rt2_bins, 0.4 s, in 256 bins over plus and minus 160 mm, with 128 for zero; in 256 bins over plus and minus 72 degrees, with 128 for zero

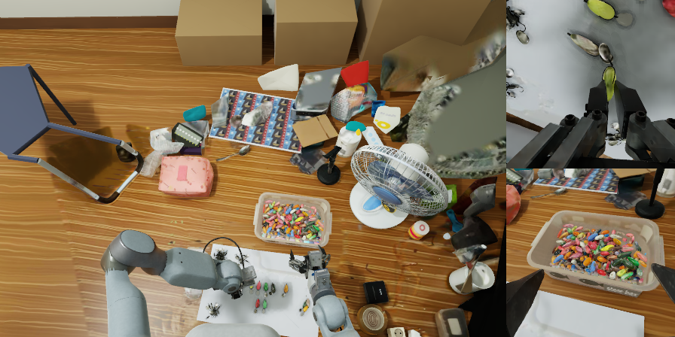R 427 -194 234, 81 16 -56, 17 -99 -3, 101. L 299 65 57, 0 -2 -100, -94 -34 0, 9. Camera 68 -41 1560, 46 3 -89, 1 -100 -2

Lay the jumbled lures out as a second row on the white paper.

0 128 128 128 128 128 128 0 117 112 128 128 128 63 240
